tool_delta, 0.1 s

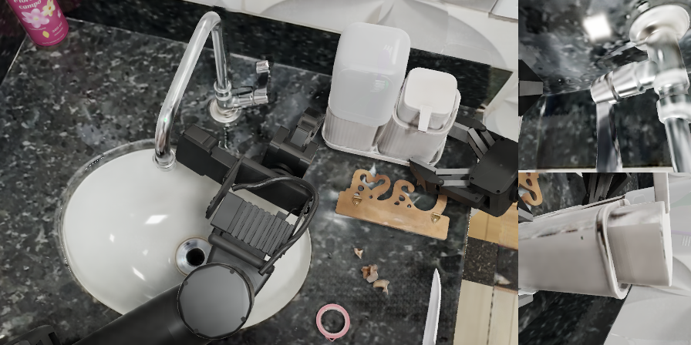R 230 708 311, -70 38 60, 65 -1 76, 69. L 73 716 354, 39 40 83, 25 -91 33, 0. Camera 750, 0 93 36, 100 0 0

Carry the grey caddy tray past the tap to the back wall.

R510510515504504500462 L472513518498494500500
